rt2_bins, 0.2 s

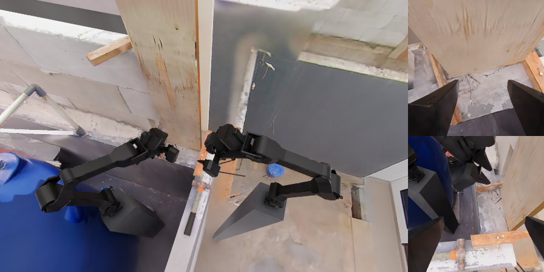R 143 -56 287, 31 69 -65, 92 -40 1, 86. L 246 112 161, 58 -38 -72, -55 -83 -1, 51. Camera -176 -35 975, 49 -3 -87, -5 -100 1

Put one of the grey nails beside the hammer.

0 128 128 128 128 128 128 0 131 124 88 133 133 142 143
